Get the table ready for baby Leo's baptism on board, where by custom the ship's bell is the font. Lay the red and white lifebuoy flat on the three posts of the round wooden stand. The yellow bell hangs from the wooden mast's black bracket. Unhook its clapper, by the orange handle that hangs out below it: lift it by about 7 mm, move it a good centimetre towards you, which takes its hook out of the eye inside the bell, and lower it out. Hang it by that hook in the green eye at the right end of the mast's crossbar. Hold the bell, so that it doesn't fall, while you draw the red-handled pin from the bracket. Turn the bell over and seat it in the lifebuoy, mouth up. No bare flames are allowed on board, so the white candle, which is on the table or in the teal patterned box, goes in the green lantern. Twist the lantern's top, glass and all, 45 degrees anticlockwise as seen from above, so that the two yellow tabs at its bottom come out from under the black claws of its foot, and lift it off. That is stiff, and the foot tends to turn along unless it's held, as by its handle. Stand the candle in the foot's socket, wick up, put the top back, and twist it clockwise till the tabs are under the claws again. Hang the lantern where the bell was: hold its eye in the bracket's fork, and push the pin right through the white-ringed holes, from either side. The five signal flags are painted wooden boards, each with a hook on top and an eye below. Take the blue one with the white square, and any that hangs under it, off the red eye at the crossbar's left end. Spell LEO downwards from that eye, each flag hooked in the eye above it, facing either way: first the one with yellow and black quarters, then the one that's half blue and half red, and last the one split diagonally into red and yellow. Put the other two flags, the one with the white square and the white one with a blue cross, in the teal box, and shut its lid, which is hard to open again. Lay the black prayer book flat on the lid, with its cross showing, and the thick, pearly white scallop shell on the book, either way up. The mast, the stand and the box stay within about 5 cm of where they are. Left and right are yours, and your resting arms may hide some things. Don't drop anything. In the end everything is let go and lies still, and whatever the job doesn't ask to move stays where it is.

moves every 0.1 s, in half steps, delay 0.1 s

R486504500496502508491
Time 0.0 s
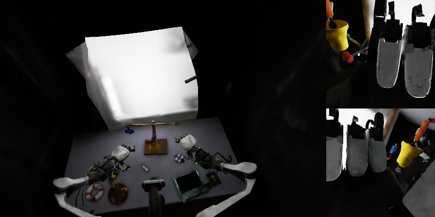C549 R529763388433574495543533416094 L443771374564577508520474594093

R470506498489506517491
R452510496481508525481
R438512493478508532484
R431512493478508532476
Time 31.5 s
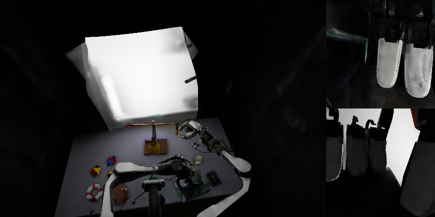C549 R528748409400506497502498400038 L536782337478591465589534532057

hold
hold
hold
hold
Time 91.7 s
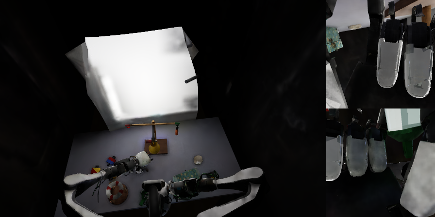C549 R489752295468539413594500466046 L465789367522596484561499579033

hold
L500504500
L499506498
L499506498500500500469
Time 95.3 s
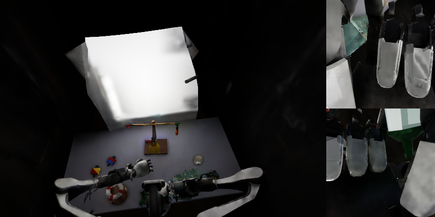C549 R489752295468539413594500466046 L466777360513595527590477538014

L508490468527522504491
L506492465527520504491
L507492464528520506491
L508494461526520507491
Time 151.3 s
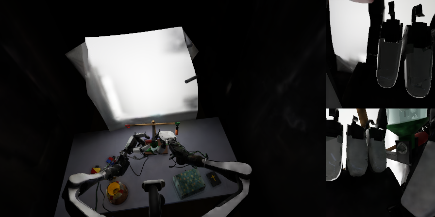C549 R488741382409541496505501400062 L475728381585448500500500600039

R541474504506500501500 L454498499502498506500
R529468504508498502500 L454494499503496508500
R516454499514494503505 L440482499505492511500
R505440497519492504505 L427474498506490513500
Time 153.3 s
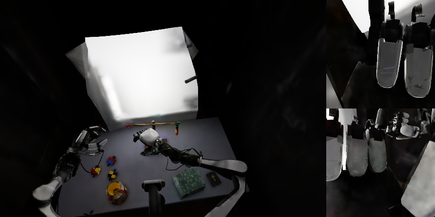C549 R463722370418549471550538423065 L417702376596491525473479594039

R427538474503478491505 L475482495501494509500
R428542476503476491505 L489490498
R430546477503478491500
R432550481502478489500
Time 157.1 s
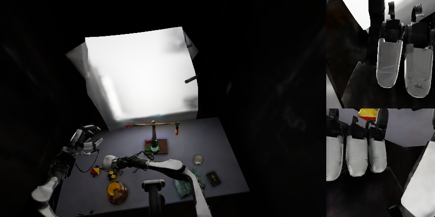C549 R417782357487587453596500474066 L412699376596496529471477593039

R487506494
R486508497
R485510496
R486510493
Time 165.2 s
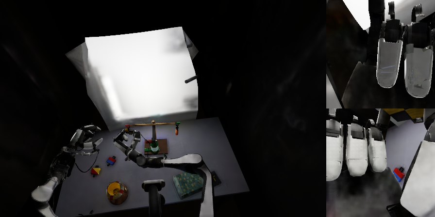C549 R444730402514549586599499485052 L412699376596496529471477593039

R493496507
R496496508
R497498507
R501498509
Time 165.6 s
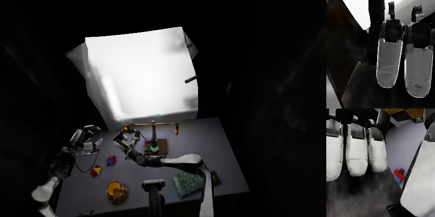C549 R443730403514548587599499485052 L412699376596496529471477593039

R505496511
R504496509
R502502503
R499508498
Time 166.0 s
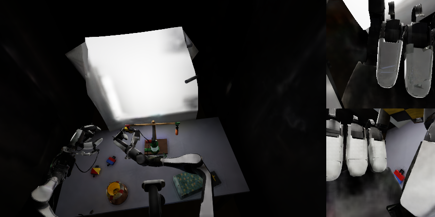C549 R443730404513548586599500485052 L412699376596496529471477593039

R498512497
R498514497
R499516498
R499514498
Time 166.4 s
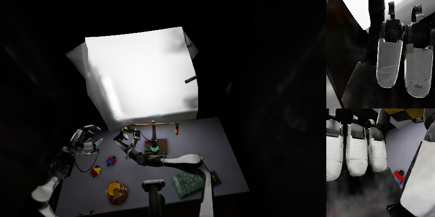C549 R444731404513548587599500485052 L412699376596496529471477593039

R499512498
R499508498
R502510499
R501510497
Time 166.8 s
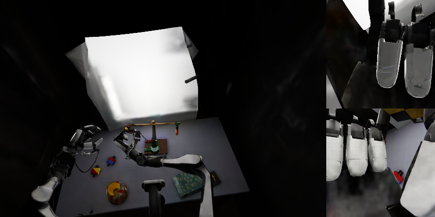C549 R444732404513547587599500485052 L412699376596496529471477593039

R500508500
R500508500
R500508500
R502506499
R502506499
R502506499
R500506500
R500506500
R502504499
R502504499
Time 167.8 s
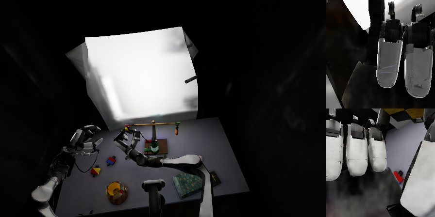C549 R443732404513547587599500485052 L412699376596496529471477593039

R500504500
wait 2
R500504500499500498524 L499524506496494505506
R500502500499500498524 L496548512493486512506
R499490484498500501517 L498568516487482513509
R494464470506500501510 L498576516486482514508
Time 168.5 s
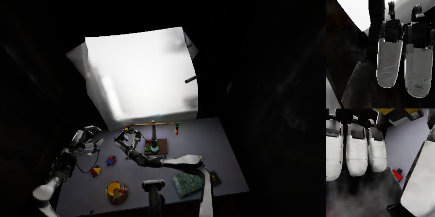C549 R444735404514550586599499484060 L412704377594502535467477591041

R490454463506498501507 L500568514488484511507
R493454468505498504506 L497568514488482511510
R499460474505498504505 L498572516489480512509
R503466479504498502505 L499566513489482509508
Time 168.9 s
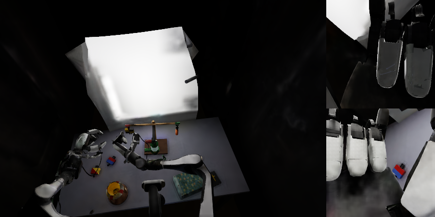C549 R443732398514550586599499485063 L410716380588514545458479588045

R521458474504498502505 L501566512489484509510
R533446463505498504505 L497570509487482513509
R535446462507498503500 L498562508488484511508
R543446464507498503500 L501560504487484506511
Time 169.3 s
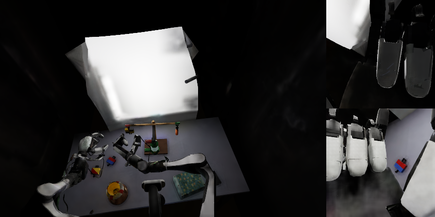C549 R445728392512550586599500487064 L408729383579528555449479584050

R551448461505498504500 L498562504487482509510
R551448464505500504500 L497558502487484509508
R556450465506502501500 L502558499486484507510
R559452463 L497558499485482510509
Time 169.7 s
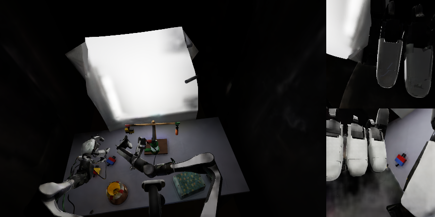C549 R453722385510550586599502488064 L406741384569539561441482579055

R558456464 L499552498486484507508
R560460465 L499552498483486507511
R567462463504504499500 L496552498482484509510
R562466466503504498500 L497546499486484507508
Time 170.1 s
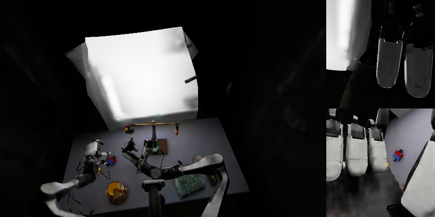C549 R463717378510549586599501488064 L404752383557552563434484573061

R558470471 L497548499482484509508
R554472473504504499500 L490554499477480513507
R537476483504504499500 L493554497474480512506
R517482493 L497552495473480511505
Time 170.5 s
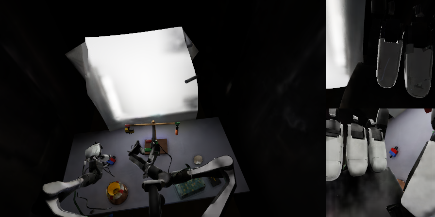C549 R473714371512550586599500486064 L401762382543567561427487567066

R504484499 L497546492473480511505
R501484502 L495542489472480509500
R500484500 L496538486472482509500
R500484500 L494532484474484508500
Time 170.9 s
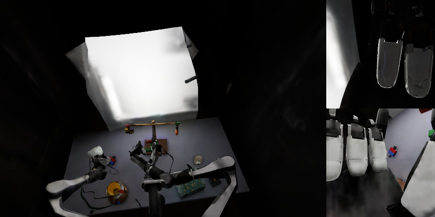C549 R475713371513550586599499485064 L398773378526584547419492558067

R500488500 L499520491483488504500
R500494500 L500514493485490503500
L495512489483490504500
L495510489485490503500
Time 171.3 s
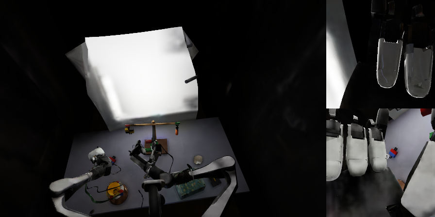C549 R475712371513549586599500485064 L396777375518591536415496553067

L497508492488492503500
L499506496492494503500
L499506496492496503500
L496506491489496502500
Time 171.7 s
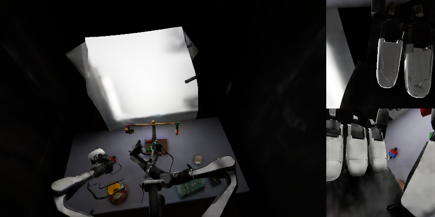C549 R475712371513549586599500485065 L396778373515594530413498549067

L495506489489494502500
L496504493492494503500
hold
hold
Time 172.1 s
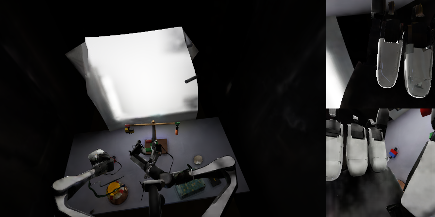C549 R475712371513549586599500485065 L395779371512597523412500547067

hold
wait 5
L510502508
L520506516
L539510527
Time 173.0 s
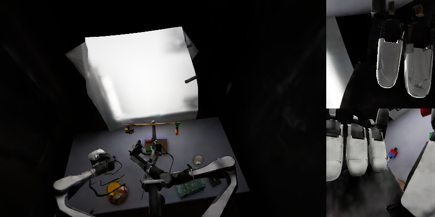C549 R475712371513549586599500485065 L395780372511597523411499546067

L552514535
L550522532
L543528524
L525534512
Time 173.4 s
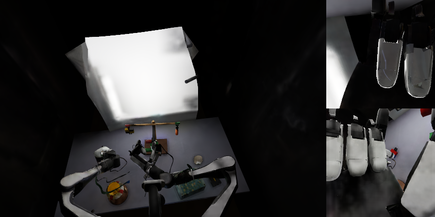C549 R475712371513549586599500485065 L403782377512597523411500546067

L512538507
L503534501
L502528499
L502516499500500500465
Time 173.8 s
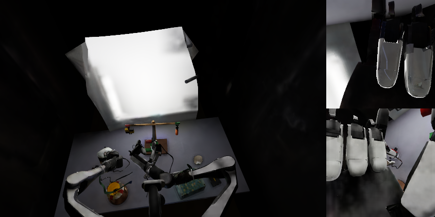C549 R475712371513549586599500485065 L405788379512597523411500546067

L502508499500500500465
L500506500500502500475
L496504498498502501486
L498504497498500501486
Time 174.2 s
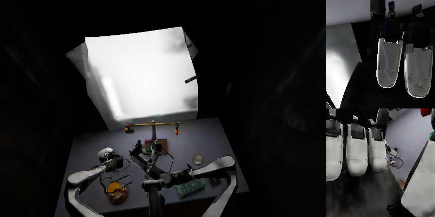C549 R475712371513549586599500485065 L405788379512596524411500546052

L498504497500500500486
L499494498
L499486498
L497470499
L497458499
L495468503
L495484503
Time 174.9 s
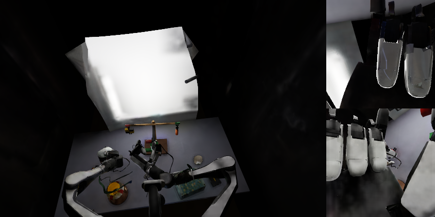C549 R475712371513549586599500485065 L405784378512597523412500547052

L496494501
hold
hold
hold
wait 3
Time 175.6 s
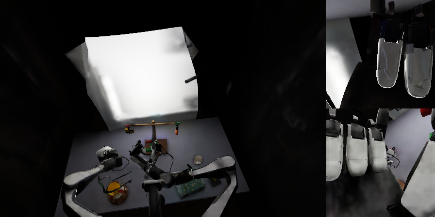C549 R475712371513549586599500485065 L405783379512596523411500546052

hold
L502498506502508506490
L502498513503516512490
L506496523507524517490
L506494527506528520490
L513492530507532522490
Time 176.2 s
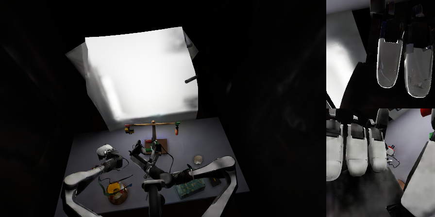C549 R475712371513548586599500485065 L404781382505596526417490555052

L513490530508532523490
L513490527508532523490
L513492527508532523490
L515490526508532523490
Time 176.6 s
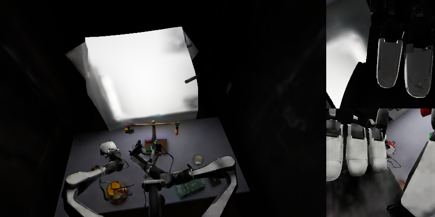C549 R475712371513548586599500485065 L405779387497595531431475568052

L515490526508532523490
L517488525507530522490
L517488522508530523490
L517486522508530523490
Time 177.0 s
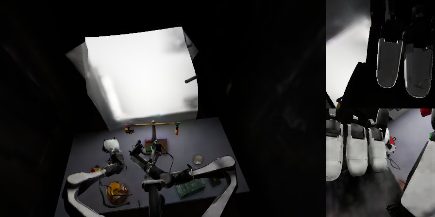C549 R475712371513548586599500485065 L407775394488591539455460579052

L514486522508530523490
L516486521508530523490
L515486519509530525490
L514484517509528525490
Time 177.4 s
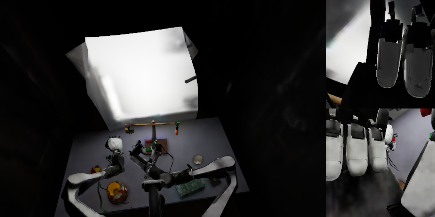C549 R475712371513548586599500485065 L411771398482586548480449584052

L514484517509528525490
L516484516509530525490
L516484513508530526490
L517484511508528526490
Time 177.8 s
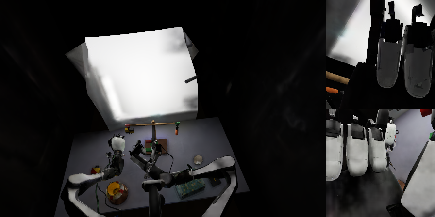C549 R475712371513548586599500485065 L414768401479579557503442581052

L516482509509528525490
L514482507511528527490
L513484506509528528490
L515484504508528526490
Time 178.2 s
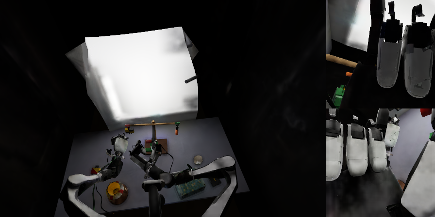C549 R475712371513548586599500485065 L419764403479571567532440573052

L517484503511528527490
L517484501511526527490
L518484498511526527490
L521484496511528527490
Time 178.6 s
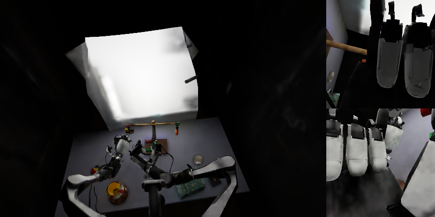C549 R475712371513548586599500485065 L423761403481562576556444561052

L521484496511528527490
L520484494512526526490
L520484494512526526490
L521486491512526526490
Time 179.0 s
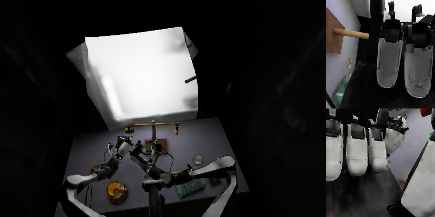C549 R475712371513548586599500485065 L429758402486553583576451544052

L521486491511526527490
L522484490513526527490
L521480491513526527490
L521482488512526526490
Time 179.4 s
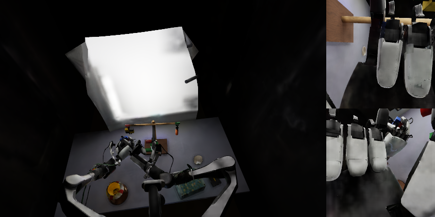C549 R475712371513548586599500485065 L434756400493545589590464525052

L519482489515526526490
L519482489515526526490
L522482490514526524490
L522480490514526524490
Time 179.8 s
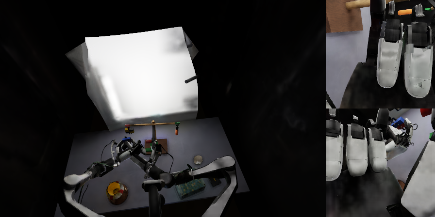C549 R475712371513548586599500485065 L439753397503536593598480504052

L519480492514524524490
L509486496510514515490
L507488503511510512490
L511492502509512513490
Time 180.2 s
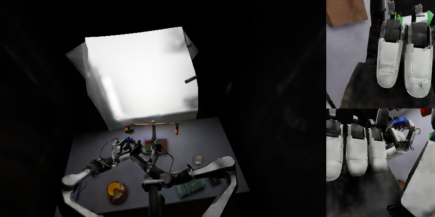C549 R475712371513548586599500485065 L443751395512531594599493490052

L514492503509514513490
L509492511506508508490
L504494517502504503490
L505498518501502502490
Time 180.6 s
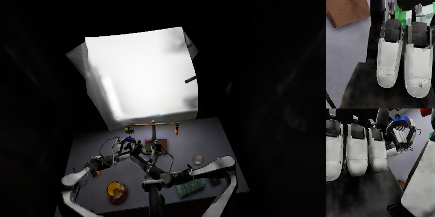C549 R475712371513548586599500485065 L444750395517527595598502482052

L503500512
L504500507
L504500502
L504500502
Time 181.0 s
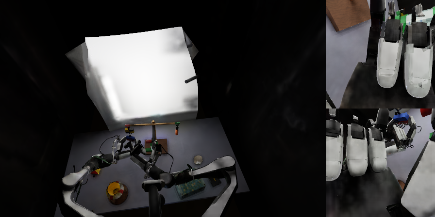C549 R475712371513548586599500485065 L444749398517527595598502482052

hold
hold
hold
hold
hold
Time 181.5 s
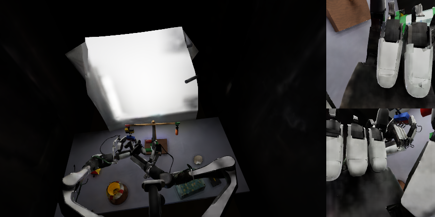C549 R475712371513548586599500485065 L445749398517527595598502482052

hold
L498500504
L498500508
L497500514
L499500517
L501500512
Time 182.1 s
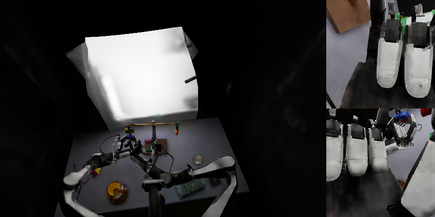C549 R475712371513548586599500485065 L444749400517527595598502482052

L501500509
L501500509
L496500512
L493500512
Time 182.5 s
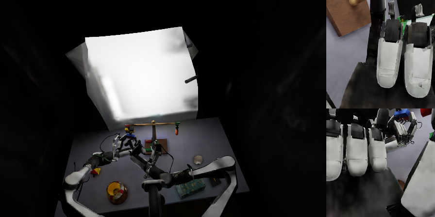C549 R475712371513548586599500485065 L444749401517527595598502481052

L493500512
L495500511
L501500512
L505502511
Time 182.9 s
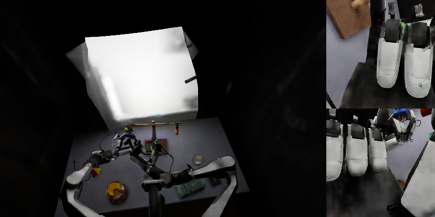C549 R475712371513548586599500485065 L443749404517527595598502482052

L506506506
L506510498
L504514495
L500514493
